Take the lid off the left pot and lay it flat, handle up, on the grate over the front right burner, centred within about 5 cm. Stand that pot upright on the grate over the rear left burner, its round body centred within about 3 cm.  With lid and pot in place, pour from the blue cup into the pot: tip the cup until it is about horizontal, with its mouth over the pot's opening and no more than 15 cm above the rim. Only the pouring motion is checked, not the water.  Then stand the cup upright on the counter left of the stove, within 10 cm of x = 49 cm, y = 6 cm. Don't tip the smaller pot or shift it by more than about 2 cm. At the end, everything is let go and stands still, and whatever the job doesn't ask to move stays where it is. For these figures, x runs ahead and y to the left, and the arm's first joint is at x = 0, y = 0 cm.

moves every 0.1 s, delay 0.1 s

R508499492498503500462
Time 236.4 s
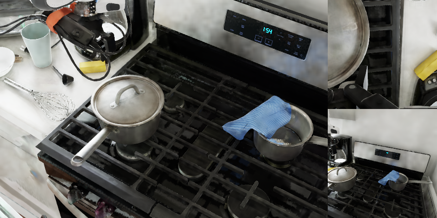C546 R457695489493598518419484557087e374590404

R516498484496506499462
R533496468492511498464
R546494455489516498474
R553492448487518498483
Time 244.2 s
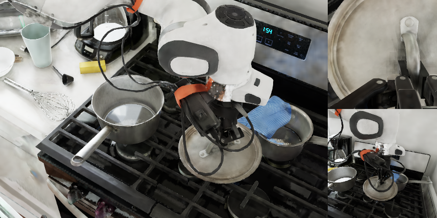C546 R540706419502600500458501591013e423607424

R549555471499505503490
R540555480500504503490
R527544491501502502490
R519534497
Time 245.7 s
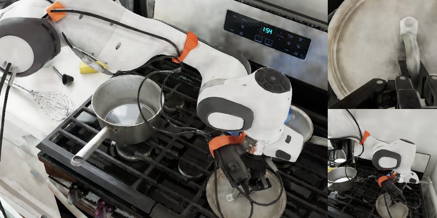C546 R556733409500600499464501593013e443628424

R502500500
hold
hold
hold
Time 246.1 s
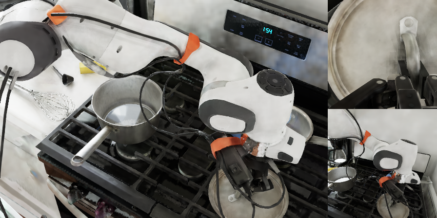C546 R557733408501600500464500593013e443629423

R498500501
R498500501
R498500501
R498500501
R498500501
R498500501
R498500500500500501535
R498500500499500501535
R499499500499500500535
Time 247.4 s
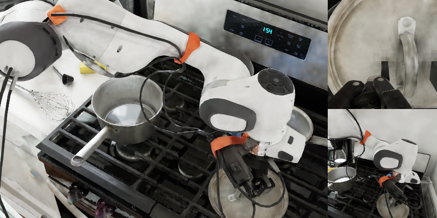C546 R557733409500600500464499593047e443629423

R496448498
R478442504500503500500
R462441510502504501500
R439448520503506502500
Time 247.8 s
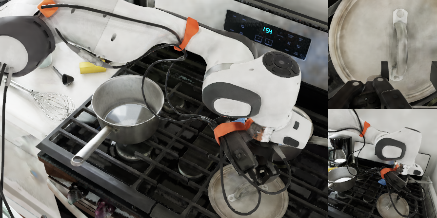C546 R557722410500600501463499593048e441626422

R421456527505507502500
R407465532506508503500
R399472535507509503500
R396481535507509502500
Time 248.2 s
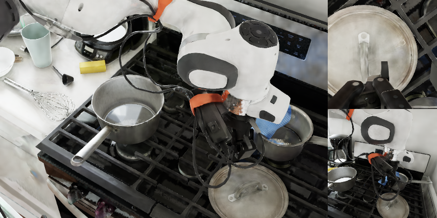C546 R541707419497600507468493595048e426610423

R396488535507509500500
R396495535507508499500
R396499536507508499500
R403501534507508499500
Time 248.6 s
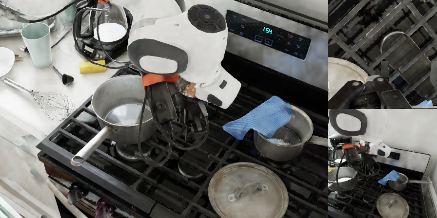C546 R515703430494599513476485596048e406597418

R411501532507507498500
R429501524506506498500
R444500518504505497500
R464500510502504497500
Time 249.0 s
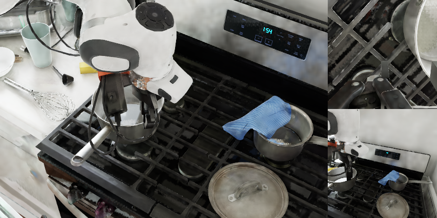C546 R492703439492598520481479596048e389591410

R479500505501504496500
R489500502500503496500
R494501500500502497500
R495501500499502497500
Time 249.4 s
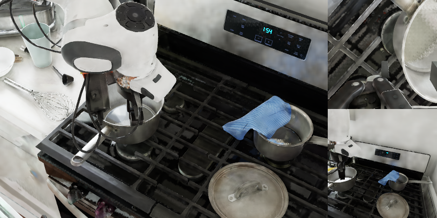C546 R486703441493597522483477596048e382590407

R496501500499502497500
R496500501499502498500
R496499501
R498499501
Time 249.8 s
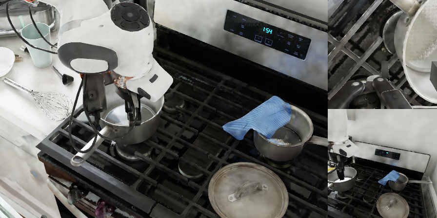C546 R485703441495598522484478596048e381590406

hold
hold
hold
hold
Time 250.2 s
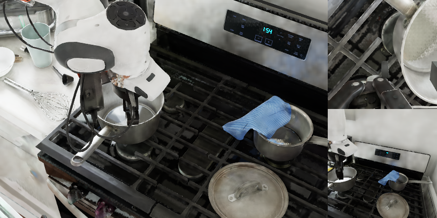C546 R485703441496598522484478596048e380590405

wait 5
R501510501
R501519503
R500533507
R499544510
R499545512
R499543511
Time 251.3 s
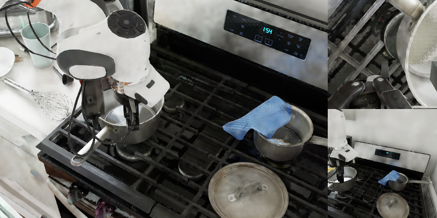C546 R484711442496598520485480597048e383590408

R500536509
R501530508
R501519505503499499500
R501510504503499499500
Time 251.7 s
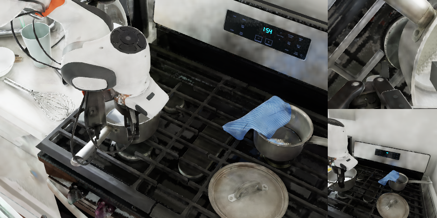C546 R484722445496598520485480597048e390591412

R501504502503498499500
R501501502503498499500
R501500502
hold
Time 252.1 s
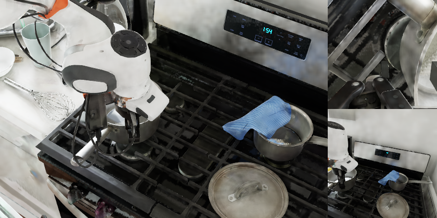C546 R484724445496598520484480597048e391591413

hold
hold
hold
hold
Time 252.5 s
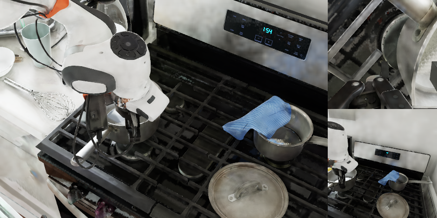C546 R484724446496597522483478596048e391591413

hold
hold
hold
R500500500499501501460
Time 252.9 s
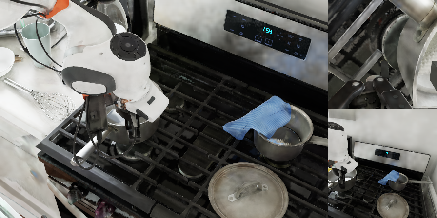C546 R484724445496597522483477596048e391591413

R500500500500501501460
R500500500500501501460
R500500500500501500464
R500500500500500500473
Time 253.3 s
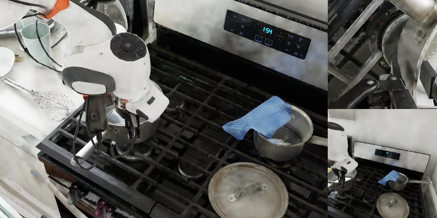C546 R484724445496597522483477596027e391591413

R500500500500500500482
R500500500500500500491
R500500500499500500493
R500500500499500500493
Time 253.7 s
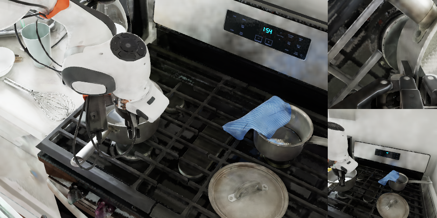C546 R484724445496597522483477596006e391591413

R500500500499500500493
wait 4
R500494500
R500488500
R500478500
R501468501
R507464508
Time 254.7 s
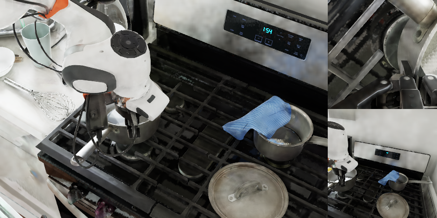C546 R484723445496598520483480597006e391591413

R513461516
R524466530503500500493
R534472542503500500493
R543478552503500501493
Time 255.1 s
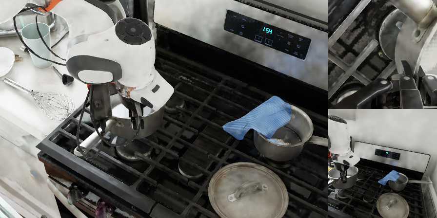C546 R488718448497598519483481597006e391591414

R549484558503500501493
R553487561504500501493
R555488561504501502493
R552487558504501502493
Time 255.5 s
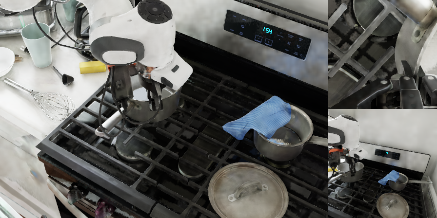C546 R500717462497598519483481597006e400595422

R549486554503500502493
R540491544504500501493
R531495536504500501493
R519500524504500501493
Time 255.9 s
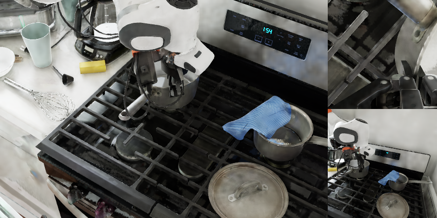C546 R512718475497598518483482597006e410601431

R511502516504500502493
R506499512504500502493
R504498510505500501493
R502499508504500501493
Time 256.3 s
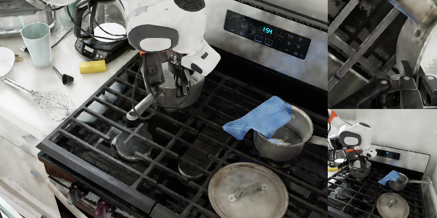C546 R515722478497598518484481597006e415604435

R502501507504499501493
R502503508504499501493
R502504508504499501493
R502503508503499500493
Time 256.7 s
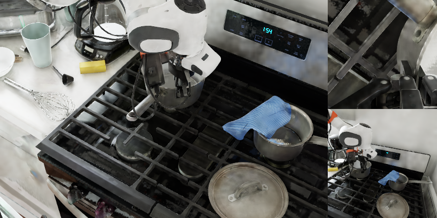C546 R515723478497598519485481597006e415604435

R502502509503498500493
R502501509503498500493
R502501509503499500493
R502501509503499500493
R502501510503499500493
R502501510503499500493
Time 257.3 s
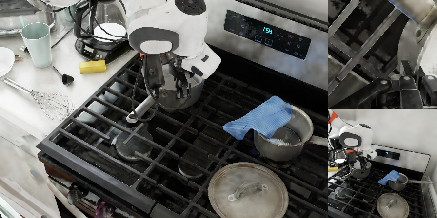C546 R515723478496598519485481597006e415605435

R502500510503499500493
R501500510
R501500510
R501499506
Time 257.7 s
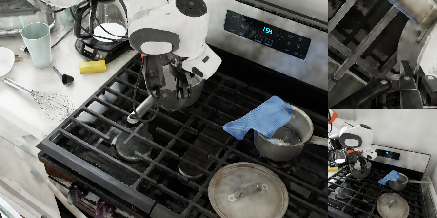C546 R515724479496598521484479596006e416605435

hold
hold
R500499498
R500499498
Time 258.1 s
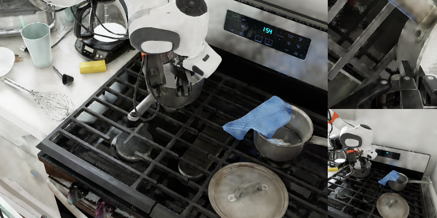C546 R516724481496598522484478596006e416605436

R500499498
R500499498
R500499498
R500499498
R500499498
R500499498
R500499498500500500540
R500499498500500500540
R500498498500500500540
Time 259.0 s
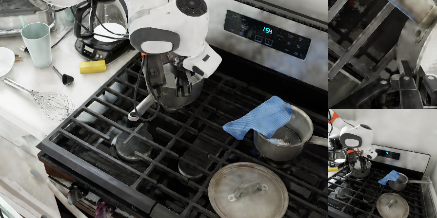C546 R516724481496597522484478596011e416605436

R499499498500500500540
R498490496500500500540
R498482495500500500540
R499465491500500500540
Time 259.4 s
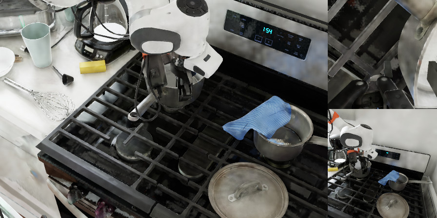C546 R517723480497597522483477596046e416605435

R498451487499500501537
R489446488499502504528
R481446490499504506519
R462460501501510511511
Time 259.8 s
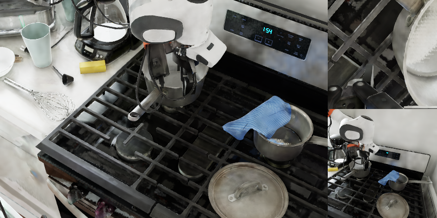C546 R517711479497597524483475596081e412602432

R447473511502514515500
R431486521503518520500
R418494530505521523500
R411498535505523525500
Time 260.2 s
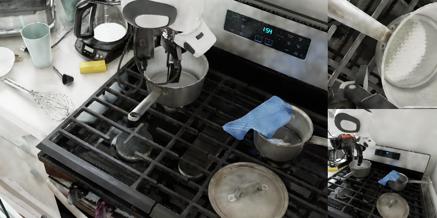C546 R505702482487595529499470595087e406598428

R408498535506524525500
R407500534506525525500
R407501532506525526500
R407505531506525526500
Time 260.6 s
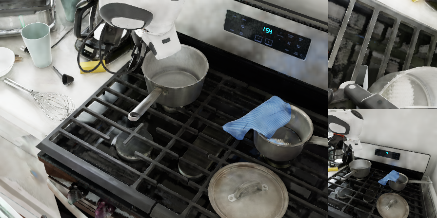C546 R482702495472587541528466590087e399595425

R408509530506525526500
R411514530505526525500
R413519529504526525500
R415523529504526524500
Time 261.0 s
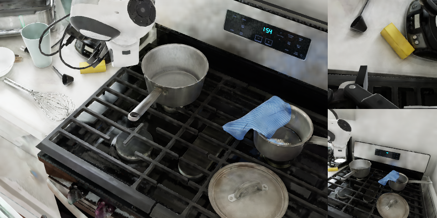C546 R457705506462573557556469577087e392592422

R417526528504525524500
R419527526504525524500
R420528525503524525500
R427526522503522522500
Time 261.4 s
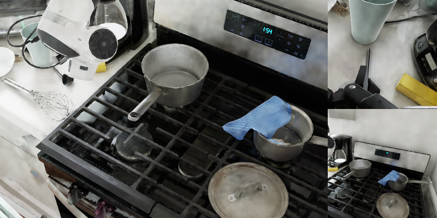C546 R433712517461558572579481558087e388591422

R435524520503519519500
R450520514502514515500
R462517510501511512500
R477512505499507507500
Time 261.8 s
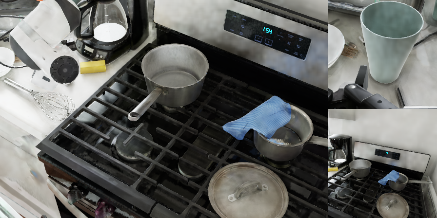C546 R415718525465546582591495541087e386591424

R487508502499503504500
R492504500498501503500
R495503499
R495503499
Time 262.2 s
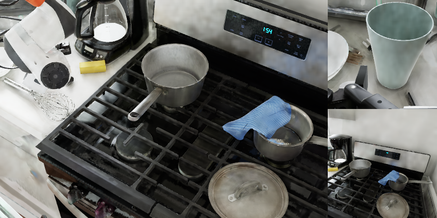C546 R412720526467545583593498538087e386592426

R495503499
R495503499
R495502499
R497501500
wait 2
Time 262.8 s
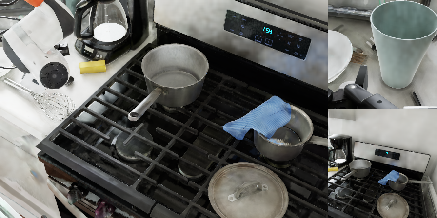C546 R410721526466545583593501538087e386592426

hold
hold
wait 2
R499504508
R496509515
